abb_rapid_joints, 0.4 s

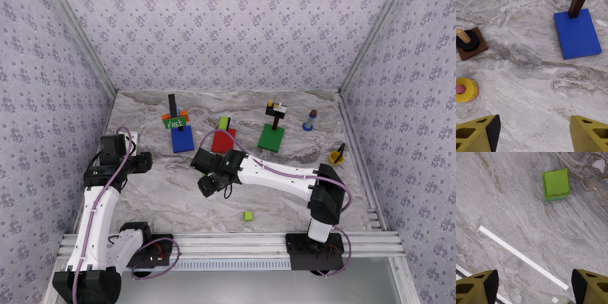R joints 66 101 85 -56 5 29, 179 53 137, 22 24 -95, 58 -81 -7, 55. L joints 0 50 51 -51 1 1, 250 312 199, 64 1 -77, 2 -100 0, 53. Camera -169 -1 957, 50 0 -86, 0 -100 -1
T_ROB_R: MoveAbsJ [65.5,101.1,85.4,-56.0,5.4,29.4], vmax, fine, tool0;
T_ROB_R: g_MoveTo 55.3;
T_ROB_L: MoveAbsJ [0.4,49.6,51.2,-51.2,0.9,0.7], vmax, fine, tool0;
T_ROB_L: g_MoveTo 53.5;

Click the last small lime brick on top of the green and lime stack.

T_ROB_R: MoveAbsJ [72.9,93.4,75.7,-59.7,10.6,48.1], vmax, fine, tool0;
T_ROB_R: g_MoveTo 55.6;
T_ROB_L: g_MoveTo 53.8;
